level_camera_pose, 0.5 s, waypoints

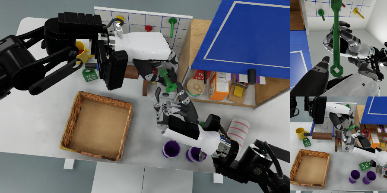R 58 467 183, -26 -28 92, -96 13 -23, 35, tips -3 138 201, -2 176 212, -19 118 166, -41 124 160, -62 131 156. L 60 502 219, 50 75 -44, 85 -31 42, 12, tips 13 124 200, 15 158 215, 27 115 170, 49 119 164, 70 124 158. Camera 757, 1 95 32, 100 -1 0
R515617296474472592404513477035t500500500i500500500m500500500r500500500l500500500 L515626305550575456585469542012t500500500i500500500m500500500r500500500l500500500

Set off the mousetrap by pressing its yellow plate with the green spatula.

R514616298475472593403513477000t500509494i498487499 L515626305550575456585469542000
